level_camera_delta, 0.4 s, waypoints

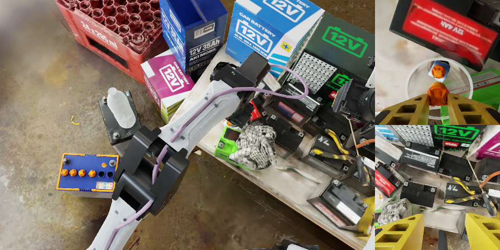R 337 568 252, 15 92 38, 93 0 -37, 38. L 123 774 322, 14 98 17, 77 0 -64, 17. Camera 892, 0 94 35, 100 0 0

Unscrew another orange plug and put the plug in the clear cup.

R500500500500500500499 L500521500501500500493
